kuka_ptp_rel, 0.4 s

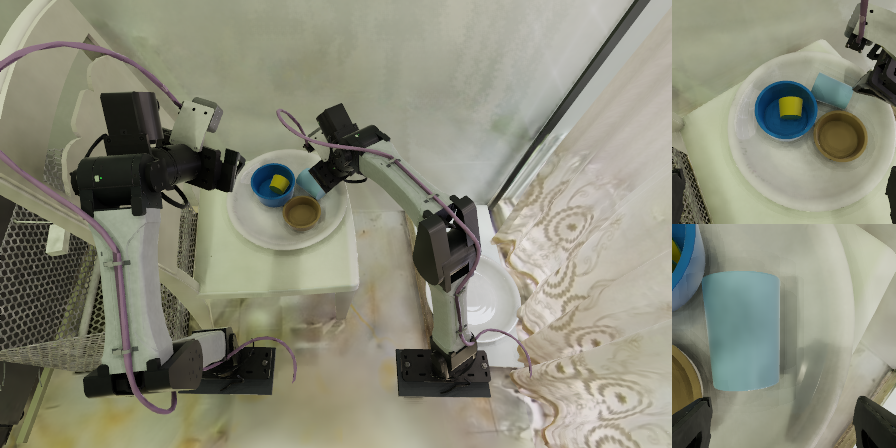R joints 33 118 109 -53 0 -11, 430 25 521, 40 25 -88, 67 -73 10, 63. L joints 7 72 103 -75 20 18, 291 224 747, 71 -27 -65, -35 -94 0, 90. Camera -132 20 1257, 49 -2 -87, 1 -100 2

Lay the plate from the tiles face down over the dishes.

R: PTP_REL {A1 -5.81, A2 -7.96, A3 -17.40, A4 6.23, A5 11.97, A6 -1.72}
R: GRIP(55.7)
